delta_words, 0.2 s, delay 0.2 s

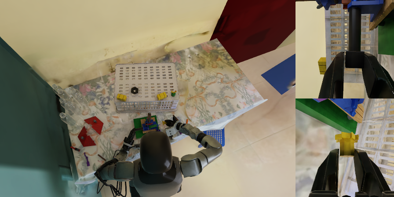R 127 1088 346, -63 63 44, -28 -72 63, 16. L -83 1080 293, 38 -7 92, -2 100 9, 20. Camera 1163, 0 90 43, 100 0 0

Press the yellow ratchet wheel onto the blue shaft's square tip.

R left 3 up 6 near 9 tipnear 2 cw 2 tipleft 7 close 16 L right 2 down 1 near 1 tipaway 0 close 20
